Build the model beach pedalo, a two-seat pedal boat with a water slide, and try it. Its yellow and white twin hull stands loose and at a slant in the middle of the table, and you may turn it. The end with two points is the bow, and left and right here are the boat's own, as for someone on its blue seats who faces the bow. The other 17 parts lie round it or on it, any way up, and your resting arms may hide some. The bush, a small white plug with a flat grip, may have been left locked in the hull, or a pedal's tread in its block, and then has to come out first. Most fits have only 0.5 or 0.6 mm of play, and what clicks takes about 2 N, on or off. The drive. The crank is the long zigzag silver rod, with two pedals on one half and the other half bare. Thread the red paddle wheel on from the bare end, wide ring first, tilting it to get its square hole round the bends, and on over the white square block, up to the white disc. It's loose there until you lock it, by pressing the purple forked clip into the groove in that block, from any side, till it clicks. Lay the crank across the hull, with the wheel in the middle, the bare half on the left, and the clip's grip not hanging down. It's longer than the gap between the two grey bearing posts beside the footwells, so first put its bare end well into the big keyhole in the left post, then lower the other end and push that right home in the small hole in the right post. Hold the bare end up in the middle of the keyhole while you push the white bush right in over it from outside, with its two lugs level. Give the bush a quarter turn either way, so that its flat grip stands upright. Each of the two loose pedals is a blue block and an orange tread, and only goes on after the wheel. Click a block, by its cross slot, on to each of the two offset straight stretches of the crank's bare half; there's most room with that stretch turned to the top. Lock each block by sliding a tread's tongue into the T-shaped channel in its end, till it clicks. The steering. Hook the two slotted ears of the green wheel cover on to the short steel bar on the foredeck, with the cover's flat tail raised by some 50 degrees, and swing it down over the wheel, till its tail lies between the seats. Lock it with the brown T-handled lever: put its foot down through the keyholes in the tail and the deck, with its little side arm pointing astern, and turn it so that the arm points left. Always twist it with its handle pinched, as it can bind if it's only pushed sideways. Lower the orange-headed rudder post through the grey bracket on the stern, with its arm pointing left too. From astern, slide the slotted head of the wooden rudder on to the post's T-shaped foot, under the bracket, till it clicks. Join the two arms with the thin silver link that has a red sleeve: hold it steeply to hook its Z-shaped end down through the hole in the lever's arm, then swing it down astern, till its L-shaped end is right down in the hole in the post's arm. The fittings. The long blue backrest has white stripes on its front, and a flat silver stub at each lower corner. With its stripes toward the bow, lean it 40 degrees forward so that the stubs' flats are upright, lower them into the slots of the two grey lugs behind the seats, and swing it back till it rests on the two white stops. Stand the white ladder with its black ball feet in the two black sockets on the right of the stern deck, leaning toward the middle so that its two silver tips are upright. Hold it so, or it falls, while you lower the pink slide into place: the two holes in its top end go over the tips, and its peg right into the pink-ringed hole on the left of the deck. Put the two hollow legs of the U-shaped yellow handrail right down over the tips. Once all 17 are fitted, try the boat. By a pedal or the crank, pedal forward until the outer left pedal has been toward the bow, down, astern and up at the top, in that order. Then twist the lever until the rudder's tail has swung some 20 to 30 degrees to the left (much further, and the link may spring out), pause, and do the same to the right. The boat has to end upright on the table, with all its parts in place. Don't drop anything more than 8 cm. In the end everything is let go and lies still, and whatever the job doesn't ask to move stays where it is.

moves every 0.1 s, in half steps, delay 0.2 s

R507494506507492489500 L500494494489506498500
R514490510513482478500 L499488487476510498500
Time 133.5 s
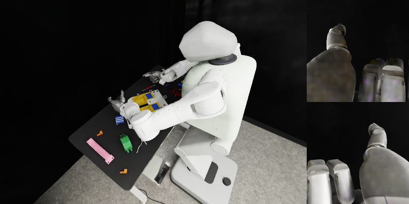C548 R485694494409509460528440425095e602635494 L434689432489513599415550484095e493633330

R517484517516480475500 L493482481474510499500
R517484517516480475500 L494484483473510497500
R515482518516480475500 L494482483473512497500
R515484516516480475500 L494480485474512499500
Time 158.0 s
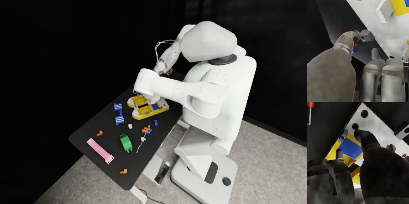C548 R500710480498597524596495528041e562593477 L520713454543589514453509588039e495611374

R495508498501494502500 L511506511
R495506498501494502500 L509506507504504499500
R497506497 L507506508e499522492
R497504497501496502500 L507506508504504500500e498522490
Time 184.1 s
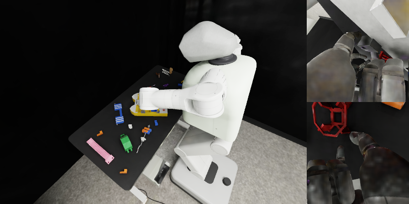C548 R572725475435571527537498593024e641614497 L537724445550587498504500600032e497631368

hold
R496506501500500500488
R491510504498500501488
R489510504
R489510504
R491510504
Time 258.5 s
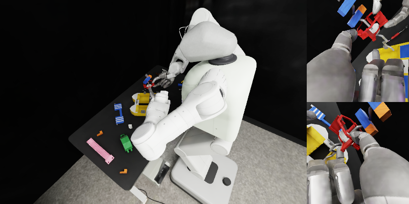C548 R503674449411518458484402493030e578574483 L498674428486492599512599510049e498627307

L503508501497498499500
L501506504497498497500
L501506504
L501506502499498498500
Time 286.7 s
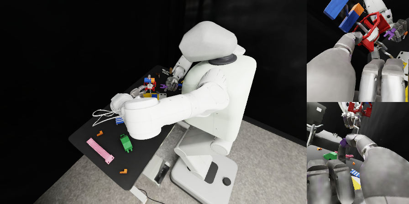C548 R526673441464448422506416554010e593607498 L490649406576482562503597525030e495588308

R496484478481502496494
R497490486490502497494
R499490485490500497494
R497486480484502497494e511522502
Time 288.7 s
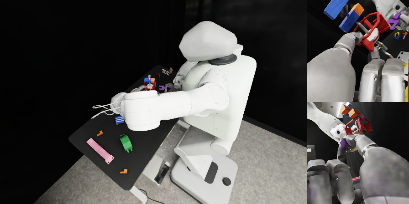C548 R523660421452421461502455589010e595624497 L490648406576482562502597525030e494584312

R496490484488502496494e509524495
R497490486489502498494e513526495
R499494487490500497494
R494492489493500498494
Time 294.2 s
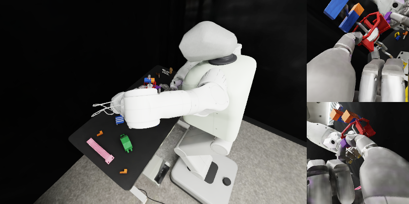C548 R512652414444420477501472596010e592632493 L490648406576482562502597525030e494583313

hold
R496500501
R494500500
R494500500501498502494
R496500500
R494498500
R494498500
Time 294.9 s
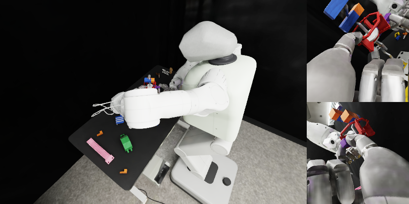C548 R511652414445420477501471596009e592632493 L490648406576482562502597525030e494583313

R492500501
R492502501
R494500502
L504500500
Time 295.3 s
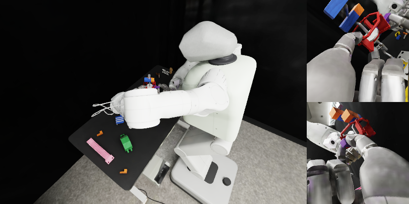C548 R510652414446420476501471596009e591632493 L489648406576482563502597525030e494583313

hold
hold
hold
hold
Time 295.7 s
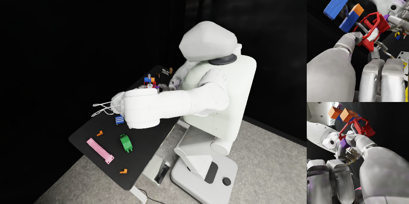C548 R510652414445420477501472596009e591632493 L490648406576482562502597525030e494583313

R496500501
R492500501
R492500501499500503494
R492500501
R494500502498498501494
R494500502
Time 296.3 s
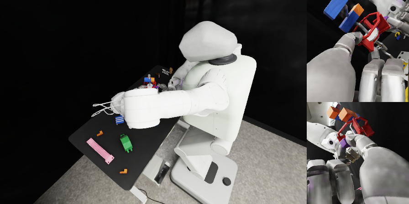C548 R508652414446419477501472596009e590632492 L490648406576482562502597525030e494583313

R496500500
R494500500498500501494
R494500500
R494500502497500503494
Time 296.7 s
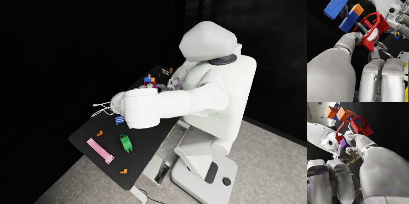C548 R507652414446419477500473596009e589632492 L490648406576482562502597525030e494583313

R496500501
R496500501e489496498
R494500502e489494498
R492498501498498501494
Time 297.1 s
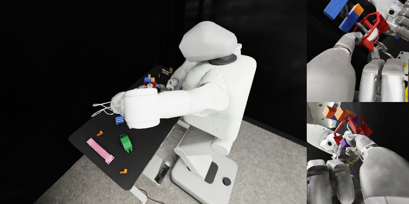C548 R506652414447418478500474597009e588633491 L490648406576482562502597525030e494583313

R494500500
hold
hold
hold
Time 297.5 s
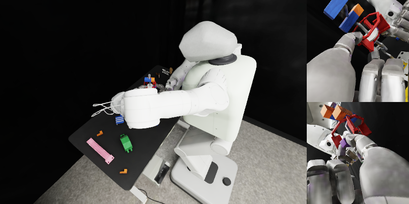C548 R505652414448418478500474597009e587633490 L490648406576482562502597525030e494583313

hold
R501500502500500500514
R500500500500500500511
R500500500500500500508
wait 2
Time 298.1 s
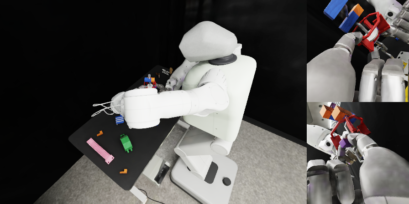C548 R505652415448418478500475597015e587633490 L490648406576482562502597525030e494583313

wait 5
R503506501
R503510503
R503514503
R501512504
R501512502
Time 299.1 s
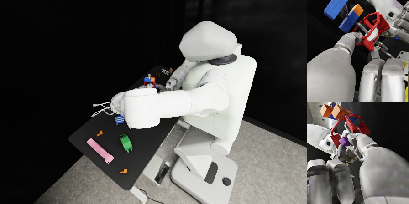C548 R505653415448418478500475597015e587633490 L490648406576482562502597525030e494583313

R501510502
R503508501
R501508502
R501508502
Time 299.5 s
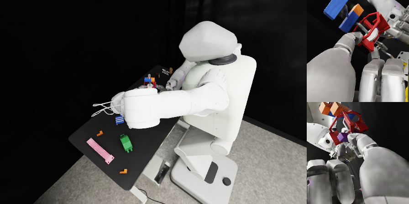C548 R506656416448418478500475597015e587634490 L490648406576482562502597525030e494583313

R501506502
R501506502
R501508502
R503508501
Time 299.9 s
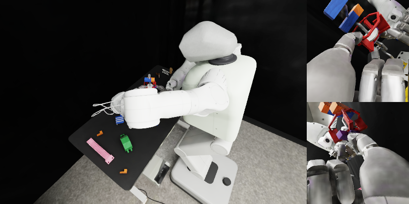C548 R506657416448417478500474597015e587635489 L490648406576482562502597525030e494583313

R503508501
R501508502
R501506502
R501506502
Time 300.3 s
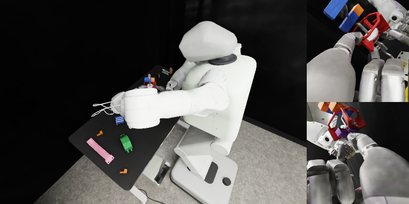C548 R506658416448418478500474597015e587636489 L490648406576482562502597525030e494583313

R501508502
R501506502
hold
hold
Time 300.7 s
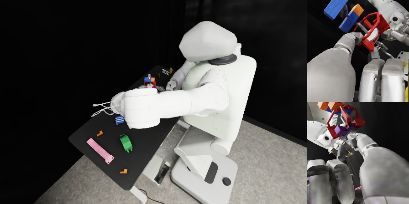C548 R506659417448417478500474597015e587636489 L490648406576482562502597525030e494583313

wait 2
R504504500504504499535 L492508495497498499490
R511506500507506495535 L483514489494494500490
R513506501509506495519 L482516487492492501490
R514506503509506495500 L481516488492492501490
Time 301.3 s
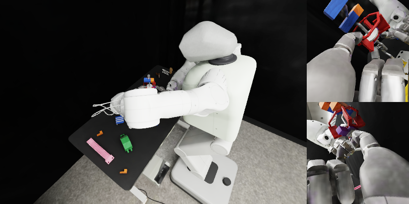C548 R508660417446419478502472596046e588635490 L488650405575483564502597523030e494583313

R514506503509504495500 L480516486492492501490
R513508501509504495500 L480516486492492501490
R511506502509506496500 L481514490494492500490
R512508504511506494500 L487518501492492501490e497488516
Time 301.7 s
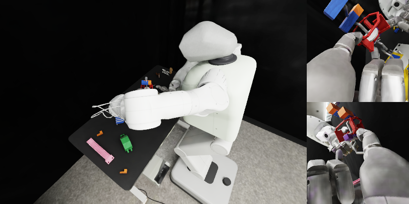C548 R511662417442423475504466594049e591633492 L484653402571488569500598517030e495583312

R513510506512508493500 L491522510489490500490e496484523
R515510505512508493500 L495522515489488500490
R515508507512508493500 L494524513488488502490
R511508507511506494500 L493522511490490502490
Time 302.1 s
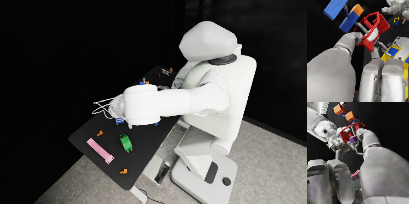C548 R514664418437428472507458591049e594630494 L482657404566492575499599511030e494581314

R507508508511506494500 L497518514492492501490
R505508509511508494500 L501520519491492499490
R504508511511508494500 L501520521491490499490
R506508511511506494500 L501520519490490502490
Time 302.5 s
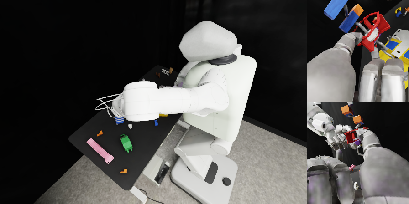C548 R515665419432433470509451587049e598628496 L481662407560498580498600504030e493581317

R505506509511506494500 L501520519490492502490
R503506507509506495500 L500516517492494501490
R503506507509506495500 L503514518494494500490
R504506509509504495500 L506516521494492500490
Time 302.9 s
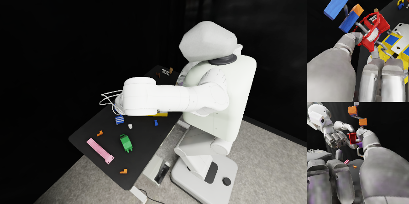C548 R516667421428438469511445583049e600626498 L481666411555504584498600497030e492580321

R502506510509504496500 L507518523492492501490
R502506510509506496500 L507516523492494501490
R503506507509506495500 L507516523492494501490
R504506509509506495500 L506516521492492501490
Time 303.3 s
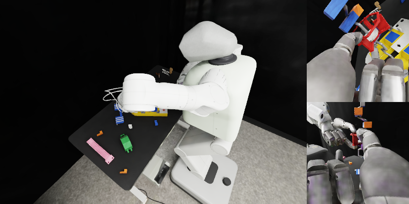C548 R517668423424443468512439579049e602624499 L482669416550509586497600491030e491580325

R504506509509506495500 L506516521494492500490
R501506508509504495500 L507514523494494500490
R501506508509504496500 L509512524494496500490
R502506510507506497500 L511510524496496500490
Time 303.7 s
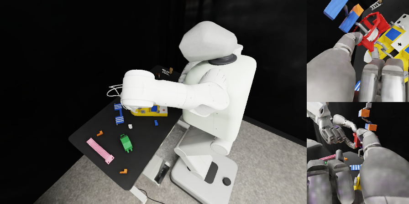C548 R518669425421448467512434574049e604622499 L483672420545513588498599486030e490580330

R503506507507506495500 L511512524496494500490
R503506507509504495500 L509512524494494500490
R502506510509504495500 L509512524494496500490
R500506511507506495500 L511512524494496502490
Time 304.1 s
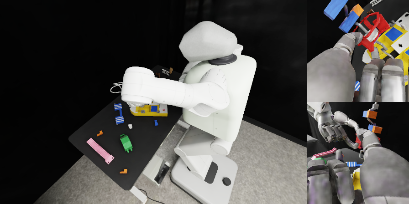C548 R518671426418453467512430570049e606621500 L485674426541517590499598482030e490581334

R501504508507504497500 L510510520
R500504506507504497500 L510508522496498500490
R501506508507506495500 L509508524496496500490
R502506510507506495500 L511508524496496500490
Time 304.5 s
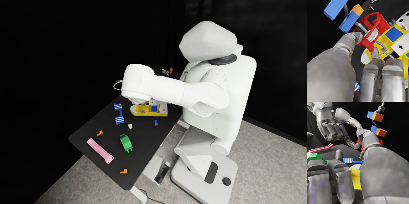C548 R518672428416457468513426566049e607620500 L487676430539520590499598479030e489581339

R500506511509504495500e496488501 L513508523
R499506509509504495500e496488501 L514508525496496501490
R499504509507506497500 L511508524496496501490
R502506510507506495500 L511508524496498500490
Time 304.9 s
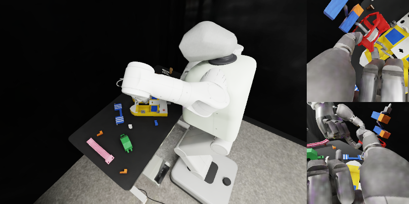C548 R518673430413462469512422562049e607618500 L489677435536522591499597477030e489582343

R503506507507504495500 L510508520496496500490
R499508515512508493500 L506504511
R500512522517510489500
R498514524519512488500
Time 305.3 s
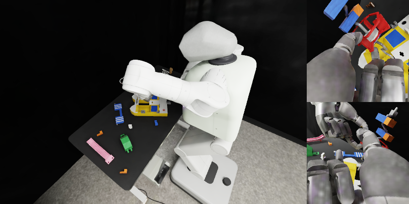C548 R519675432410468471512417555049e608617501 L492679439534524591500597474030e489583347

R499508515512508493500
R496506512509506495500
R492508518511506494500
R492508518511506494500
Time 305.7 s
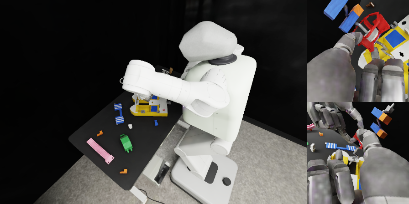C548 R518677436407476473510412547049e608616501 L492679439534524591500597474030e489583348

R492508518511506494500
R493506515511506494500
R494504513507506497500
R493502511506504498500
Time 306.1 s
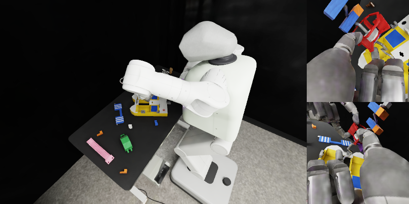C548 R517679440404483476507408538049e607615501 L492679439534524591500597474030e489583348

R493504511505504496500e508508499
R493504511506504498500e508510499
R497506510506502498500
R495502508506502498500
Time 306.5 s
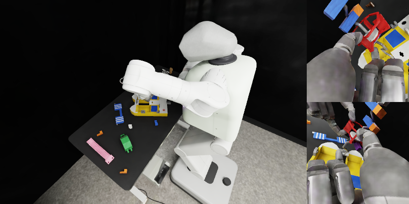C548 R516680442403486479506406535049e607616501 L492679439534524591500597474030e489583348

R495502508506502498500
R497502508503502497500
R496502506503502497500
R496500506
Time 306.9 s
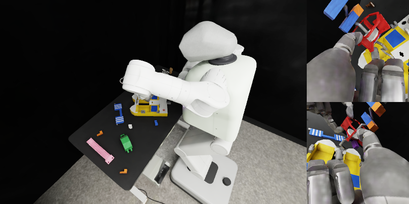C548 R515680444403488480505405532049e608616501 L492679439534524591500597474030e489583348

R496500506504502499500e510512498
R496502506e510514498
R498504507502502499500
R498502505504502499500
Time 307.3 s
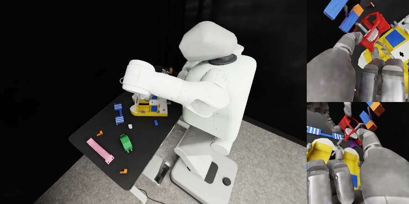C548 R514681445402490481504405530049e608617501 L492679439534524591500597474030e489583348

R496502506
R496502506504502499500
R496502506
R498500505504502499500
